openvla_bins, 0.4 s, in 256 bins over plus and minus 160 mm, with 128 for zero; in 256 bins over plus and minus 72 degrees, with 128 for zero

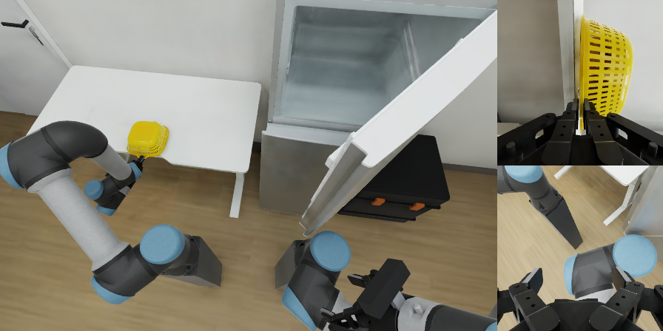R 183 262 511, -39 19 90, 74 -52 43, 85. L -535 -31 1272, 37 -80 47, 0 -50 -86, 6. Camera 1116, -1 -47 -88

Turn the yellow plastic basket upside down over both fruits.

128 128 128 128 128 128 255 128 128 128 128 128 128 0
